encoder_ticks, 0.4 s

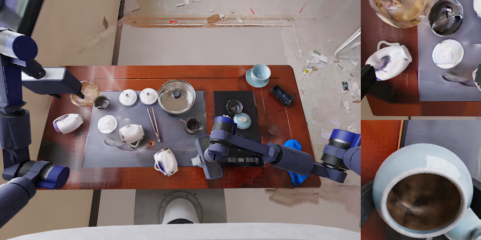R joints -51 81 19 -102 24 100 -31, 245 -103 36, 0 1 -100, 97 25 0, 65. L joints 38 89 -75 -94 -12 128 -18, 475 409 194, 0 0 -100, -1 -100 0, 82. Base. Head 0 72. Camera 177 1 780, 32 -1 -95, -2 -100 0
1466,2964,2267,884,2320,3182,1697,65,2476,3063,1189,973,1916,3502,1842,82,0,0,2048,2048,2866

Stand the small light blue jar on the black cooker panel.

1521,2940,2323,797,2396,3276,1696,60,2476,3063,1189,973,1916,3502,1842,82,0,0,2048,2048,2866
